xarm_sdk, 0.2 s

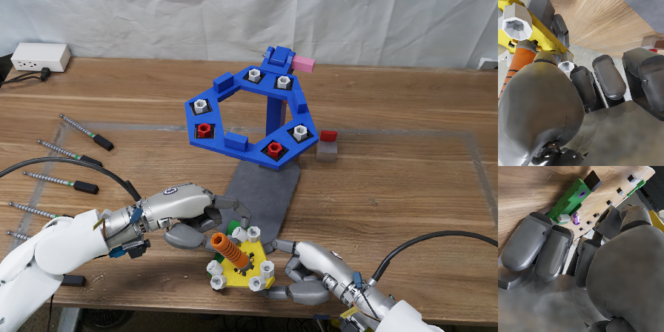R 333 2 111, -11 89 -45, -99 -11 4, 34, tips -31 -145 235, -30 -192 238, -7 -141 131, 15 -145 126, 32 -144 124. L 381 41 171, -18 -79 -59, 88 -39 26, 18, tips -46 147 235, -46 174 236, -18 134 146, 1 139 144, 16 150 121. Camera 2 10 853, 61 3 -79, 5 -100 1
right.set_servo_cartesian([333.4, 2.2, 110.5, 175.3, 63.2, -88.0])
right.set_gripper_position(308)
right.move_thumb(-31.5, -144.7, 235.1)
right.move_index(-29.6, -191.5, 237.6)
right.move_middle(-6.7, -140.7, 131.4)
right.move_ring(15.2, -145.2, 126.3)
right.move_little(31.7, -144.2, 124.3)
left.set_servo_cartesian([380.9, 41.4, 170.6, 156.1, 50.1, 47.3])
left.set_gripper_position(165)
left.move_thumb(-46.2, 147.2, 235.5)
left.move_index(-46.1, 174.4, 236.3)
left.move_middle(-17.5, 134.4, 146.0)
left.move_ring(1.3, 138.5, 143.5)
left.move_little(16.1, 149.6, 121.4)

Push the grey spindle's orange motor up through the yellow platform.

right.set_servo_cartesian([337.5, 1.1, 112.9, 172.0, 63.2, -86.6])
right.set_gripper_position(0)
right.move_thumb(-31.9, -143.8, 235.3)
right.move_index(-29.4, -191.1, 237.5)
right.move_little(31.7, -144.1, 124.4)
left.set_servo_cartesian([383.2, 37.3, 173.0, 153.6, 48.3, 41.3])
left.set_gripper_position(0)
left.move_thumb(-46.2, 147.0, 235.6)
left.move_index(-46.0, 174.2, 236.3)
